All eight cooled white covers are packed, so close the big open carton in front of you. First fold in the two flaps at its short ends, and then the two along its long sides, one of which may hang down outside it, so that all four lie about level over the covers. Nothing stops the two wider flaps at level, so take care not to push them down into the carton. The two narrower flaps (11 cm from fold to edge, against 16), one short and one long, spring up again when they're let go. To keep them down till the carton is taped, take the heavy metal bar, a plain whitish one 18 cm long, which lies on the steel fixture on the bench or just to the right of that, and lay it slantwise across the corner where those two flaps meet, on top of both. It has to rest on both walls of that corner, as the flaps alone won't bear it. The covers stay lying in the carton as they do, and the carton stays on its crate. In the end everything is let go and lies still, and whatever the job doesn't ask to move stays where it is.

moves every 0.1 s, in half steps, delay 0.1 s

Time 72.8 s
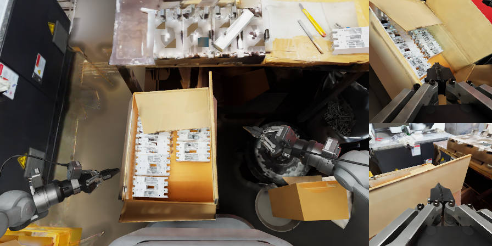C573 R530696303419536547551500586000e636627201 L433722275581545537559441445000e358606212

R482524449498484495500e500500500 L467498423496498495500
R487518466497490497500e498504496 L480500450
R485512467498490496500 L488502448
R481518458499486494500 L494496437498498496500
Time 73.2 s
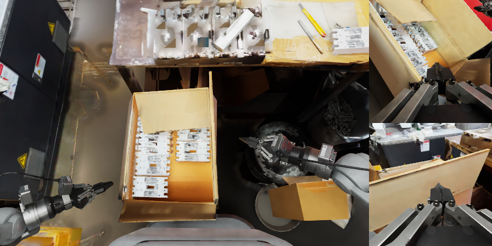C573 R527700295417539540543500590000e636626202 L429721265582543538558439445000e359602211

R477520449498484495500 L494498417498498495500e501488513
R484514465497488499500 L495500445
R484514465497488499500 L495502445497500497500
R485520456498486495500 L495498439
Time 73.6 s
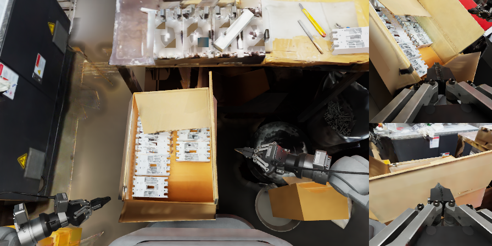C573 R523703287414541531534500594000e636625204 L428720253583540539556437446000e359601213

R483520453498486495500e502492514 L494502424497498497500
R484512465498490496500 L497502444
R487510471499490498500 L501504453497498497500
R488510473499490498500 L504504461
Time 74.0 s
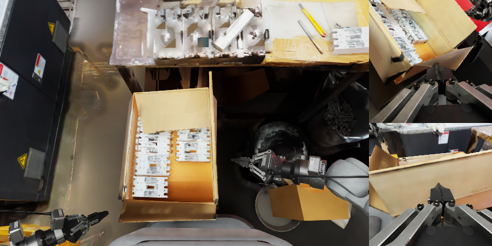C573 R521706280414544524527500596000e637623207 L428720242583539540555436446000e359601213

R489510476499492498500 L505506458
R492506482499494498500 L504502470499500498500
R490504483 L502502479
R492504486499496498500 L500502485
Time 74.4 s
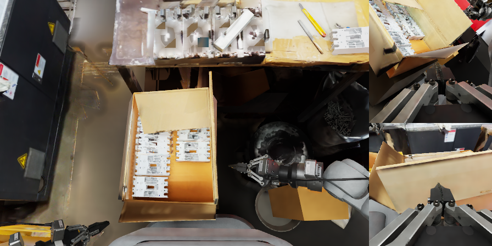C573 R519708276413546520522500598000e636625206 L429720235584538539554435447000e359602211

R494504487 L501502487
R495502489502496499500 L500500485
R494504487499494498500 L500500485499498498500
R494504487 L501502487
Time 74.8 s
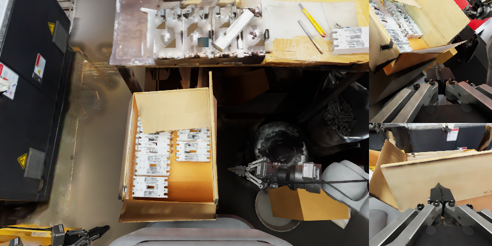C573 R518709273413547517520500598000e636626206 L429720232584538539554434447000e359603208

R496500495 L500502491
R497500497
hold
hold
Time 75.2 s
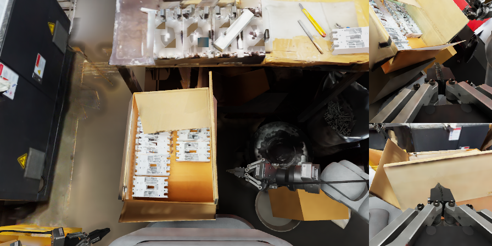C573 R518710272413547516519501598000e636627205 L430721230584537540554434448000e359604206

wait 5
L523512516
L546524530
L544512524
L545512526
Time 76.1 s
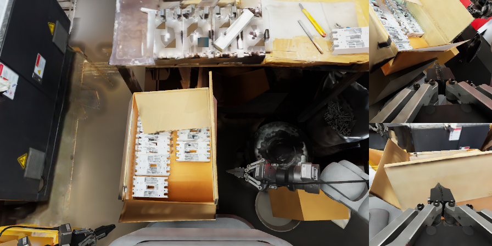C573 R517710272413547516518501598000e636627205 L434724233583538540555434448000e359607208

L551522532
L546510525
L523484536500500500500
L506470552498498505500
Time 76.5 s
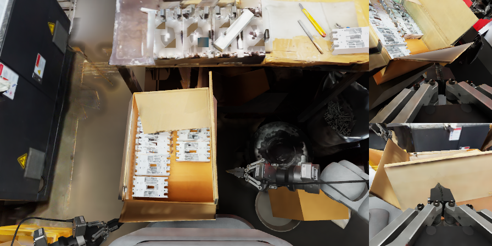C573 R517710272413547516518501598000e636627205 L441727238583538540555434448000e358610211

L505468550
L509476555500498504500e507478457
L510484566497498508500e507480457
L509480559
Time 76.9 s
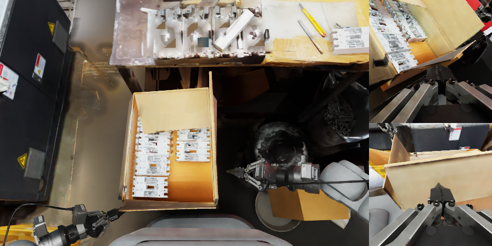C573 R517710272413547516518501598000e636627205 L441723247581544539559435451000e359604204

L510492557502498504500
L507508565497496508500
L507502556
L509512551498498505500
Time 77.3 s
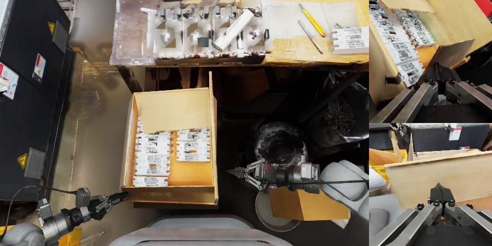C573 R517710272413547516518501598000e636627205 L442723259578548541563438453000e360604202

L504534553494498507500
L509522544
R470502500501498497500 L503526531498498505500
R440506503500498496500 L500538529497498508500
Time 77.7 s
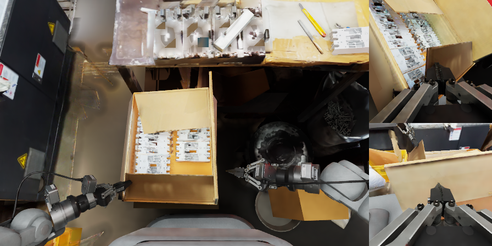C573 R517710272414548516518501598000e635629204 L443728267575552541566439456000e359609206

R444494507 L504528523
R445496505502496499500 L504528518497498503500
R439510501499496494500 L502536519496496506500
R445500500 L503528512
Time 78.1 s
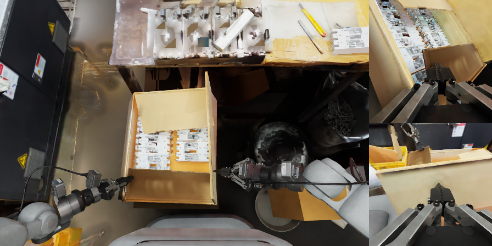C573 R506712272415551514517500599000e631646201 L443735272572556541569441458000e358612211

R449508499500496496500 L503512503
R442524498499496492500 L499504498
R451512498
R455520498500496496500
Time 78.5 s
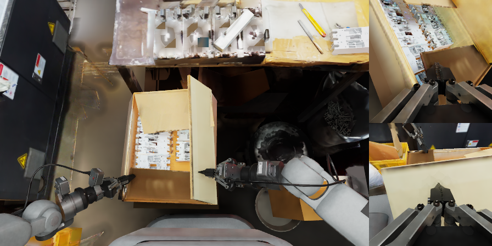C573 R495715272417555512514501599000e624661203 L443737273572557541570442458000e358614213

R451538498500496491500
R457528497
R466536498498496495500
R468552501499496492500
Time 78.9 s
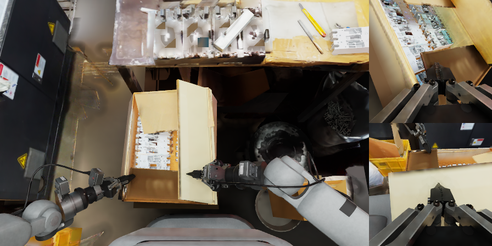C573 R487721271419558510512500599000e618671206 L443737273571557541570442458000e358614213

R471540500498498495500
R478538501498498495500
R480538505499498494500
R481536502499498494500e485516526
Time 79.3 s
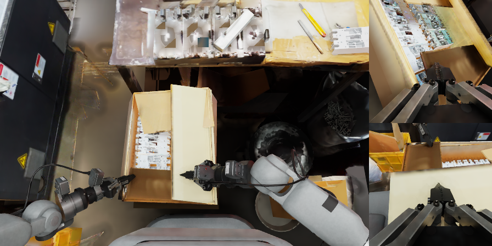C573 R481729271422562508510500600000e612677210 L443737273572557541570442458000e358614213

R487530501499498494500e489510525
R490524502
R493520503
R496518502498500496500
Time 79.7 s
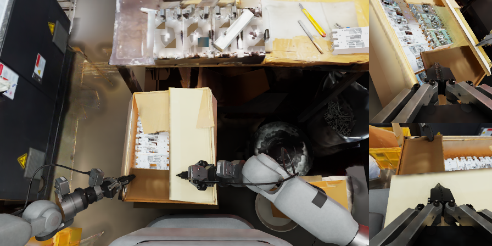C573 R478734271423564506508500600000e610680213 L443737273572557541570442458000e358614213

R497518503
R495516504
R497518503
R499516503499500498500
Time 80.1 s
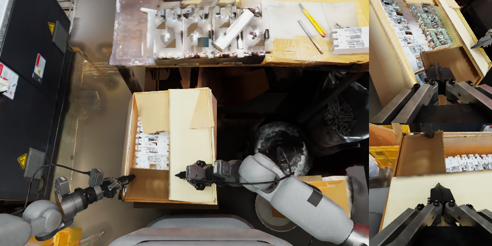C573 R477736272424565506508500600000e608681214 L443737273572557541570442458000e358614213

R501510502
R501506502
R501504502
R503504501
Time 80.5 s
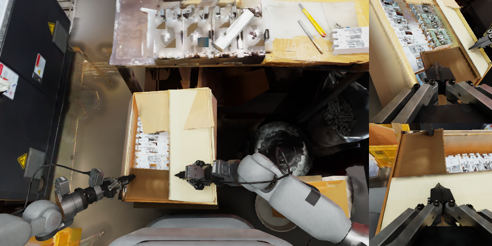C573 R476737272425565506508500600000e608682215 L443737273572557541570442458000e358614213

R503504501
R503504501
R503502501
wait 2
L479482507496494491540
L456462513494486481540
L445466520496486486540
L450480531494484483540
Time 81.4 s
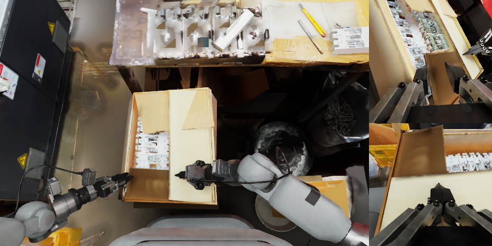C573 R477738272425566506508500600000e607682215 L439733273574552543567434465033e358613211

L453482543493482475540
L450498549493482475540
L452508550493482475534
L456512548492482473520
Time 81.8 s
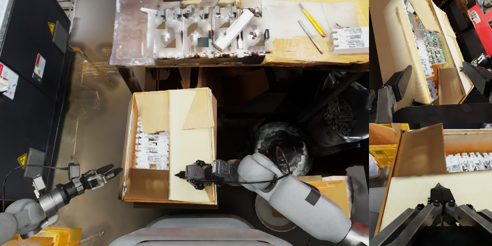C573 R477738272425566506508500600000e608682215 L430730281577540550557421477085e358615214

L454516545490484474509
L462528548490484474500
L471538552491484471500
L485552549492490473500
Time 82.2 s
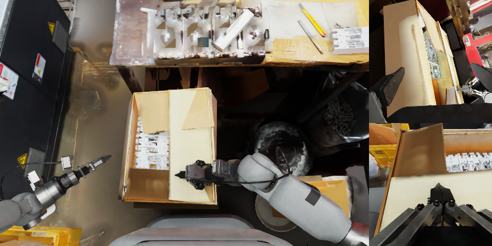C573 R477738272425566506508500600000e608682215 L423732292577526558540409488099e359625225

L488560547492492477500
L491550539494492483500e525572531
Re505496511 L494548540494492483500e529576520
Re505494511 L491552548495490478500
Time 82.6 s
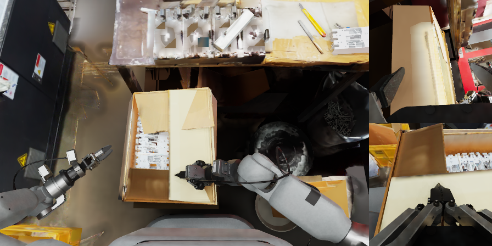C573 R477738272425566506508501600000e608682215 L422742301577516562524403496099e364641236

L497546543496492482500
L498552536496492482500
L498558536495492478500
L506558528496494482500e560598488
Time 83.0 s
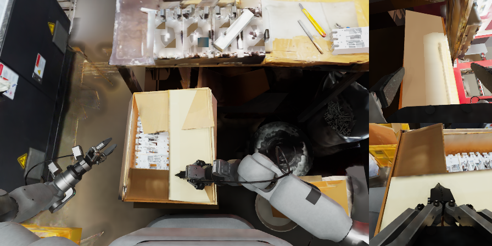C573 R477738272425566506508500600000e608681216 L422751309574506566508400501099e372656240

L518532536499496494500e533556481
L527510549
L547494560
L559492559
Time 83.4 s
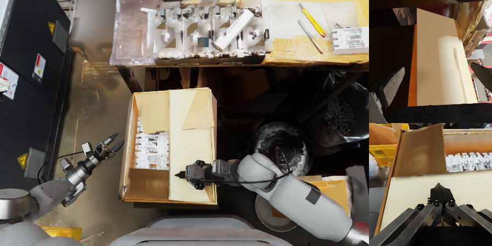C573 R477738272425566506508500600000e608681216 L427758316573504568503400503099e379667240

L531472539e491492495
L501454517e471472480
L462450508
L456458504
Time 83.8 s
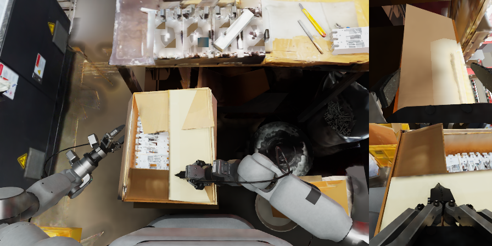C573 R477738272425566506508500600000e608681216 L431753322573504568503400503100e377665239

L464446507503502503500
Re505496511 L465432509506502508500
Re505494511 L474434510506502508500e460442470
L487432506506502513500e459434463
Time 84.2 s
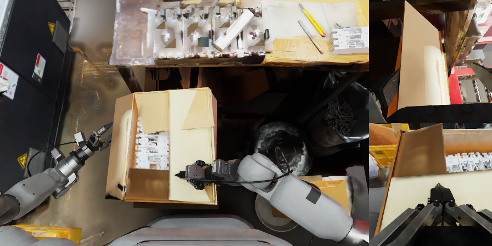C573 R477738272425566506508500600000e609681217 L422744322574507567508400502100e370655236

L492422506506502519500
L495426504507504516500
L512422508509504520500
L525424506509506529500
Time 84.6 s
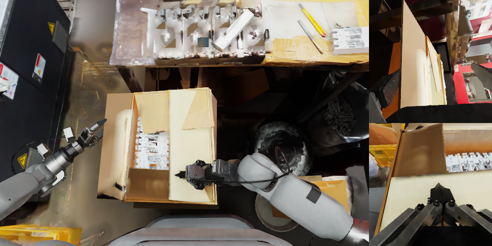C573 R477738272425566506508500600000e609680217 L420733322573515566521402499100e363641230

L540414506511508530500
L553420507512508527500
L551436506508508518500
L557446505507508516500
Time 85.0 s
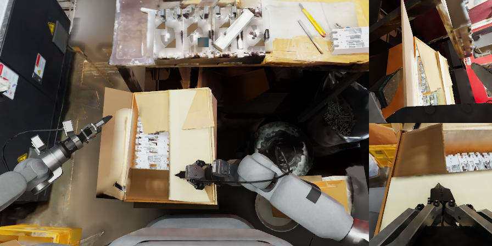C573 R477738272425566506508500600000e609680217 L426722321571528564542410493100e359626223

L565454504507510521500
L566454501508510518500
L571464501510510517500
Re505494511 L575478501509510520500
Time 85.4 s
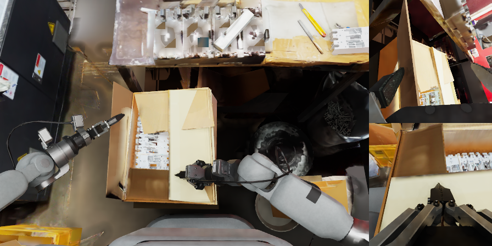C573 R477738272425566506508500600000e609680217 L436716321570537561555417488100e358621219

Re505494511 L572480500507510516500
L574492498507512516500
L574508500507512521500
L570508499506510517500
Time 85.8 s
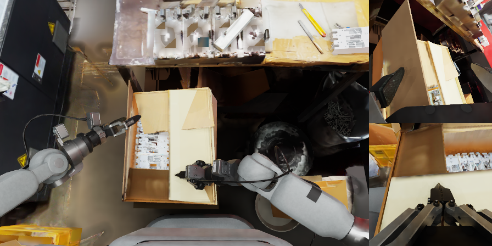C573 R477738272425566506508500600000e610680218 L448717321567545558566427481100e358622221

L563516498506512517500
L560530497506514519500
L554530498505512515500
L545540497504512518500e511544524
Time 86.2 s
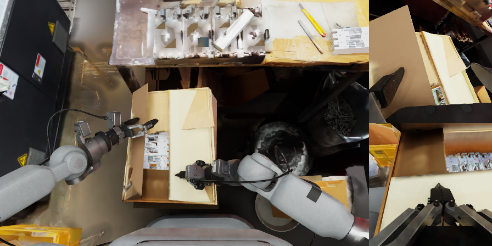C573 R477738272425566506508500600000e610680218 L459723320565553555574438473100e359628226

L539552498504516524500e514548527
L529538500504512518500
R470498502 L515530504502506510500
R441496505e462532532 L508532503502504505500
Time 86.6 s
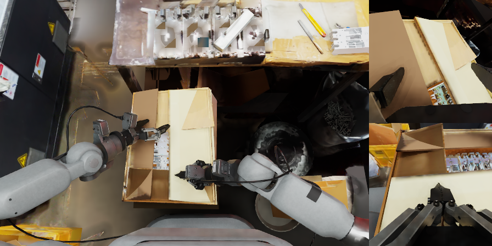C573 R476738272425566506508500600000e609680219 L466731319562560550578449465100e362636231

R442494502e464528532 L504530500
R449500503 L500518500
R451504504 L498506501
R451502504 L496502500
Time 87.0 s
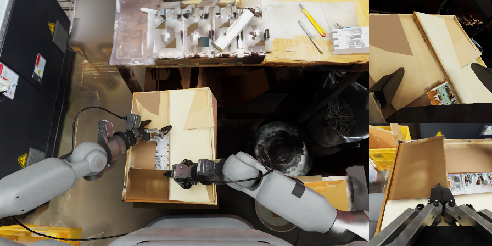C573 R465737273425566506508501600000e602685224 L467735320562560550578450463100e363639233

R467502504 L496502500
R474504505
R478506505
R480506505e487504519
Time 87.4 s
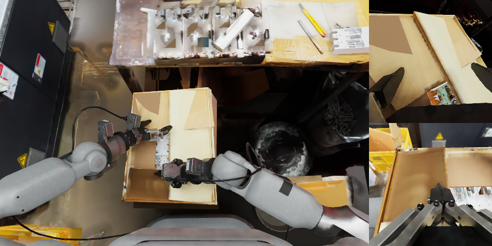C573 R458737273425565506508501600000e596689227 L467735320562560550578450463100e363639233

R483506506e489502520
R485504505
R486504502
R486504502
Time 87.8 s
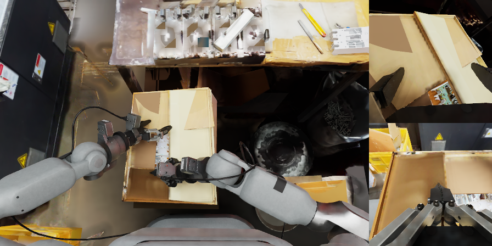C573 R455738274425566506508500600000e594690229 L467735320562561550579450463100e363639233

R488504503
R495504502
hold
hold
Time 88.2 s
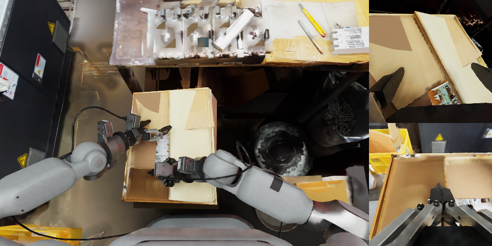C573 R453738274425565506508501600000e592691230 L467735320562561550579450463100e363638233

hold
L500456504503502507466
L500412509508506512466
L533382535513510510474
L559388554514510511492
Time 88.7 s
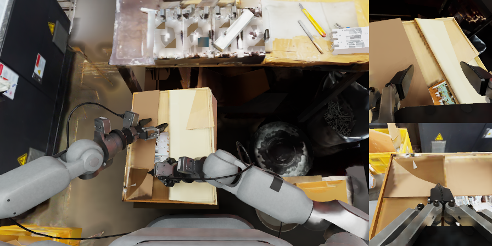C573 R453739274425566506508500600000e592691230 L466728320558564550581456461070e362635232

L576392562514510511500
L579392563516512511500
L577394564516512511500
L575396565514510511500
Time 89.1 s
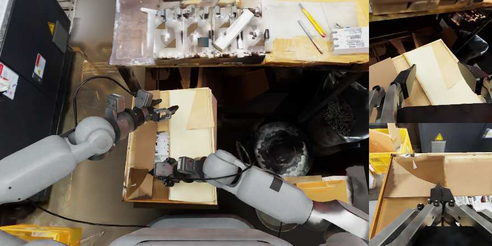C573 R453739275425566506508500600000e592691230 L477711331555567550582468453066e365637241

L577394564514510511500e541520582
L574394563515510513500
L572404568515510513500
L576410571514510511500
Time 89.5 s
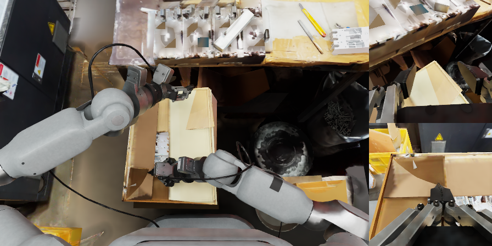C573 R453739275425566506508500600000e592691230 L490694342551569552582481446066e373640257

L568436568510508508500e555464589
L559456563510508507500e550452576
L549474559509508509500
L533480540505504506500
